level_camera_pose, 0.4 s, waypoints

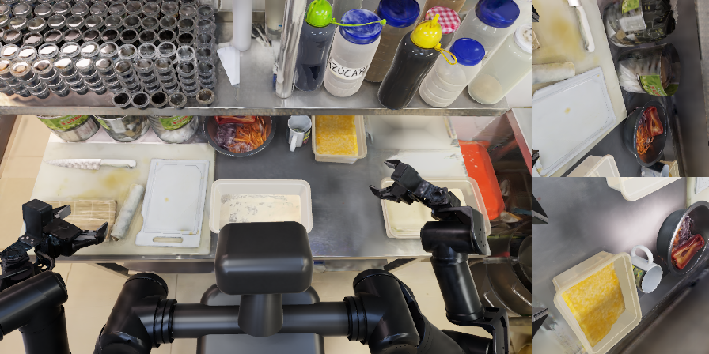R 352 889 411, -46 63 62, 53 -36 77, 76. L -429 828 268, 32 58 75, 92 0 -39, 107. Camera 1067, 2 91 41, 100 -2 0
R588722353454563562553464577076 L393707317532558575592500461107

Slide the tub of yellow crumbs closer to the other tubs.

R575732376467584543511458590054
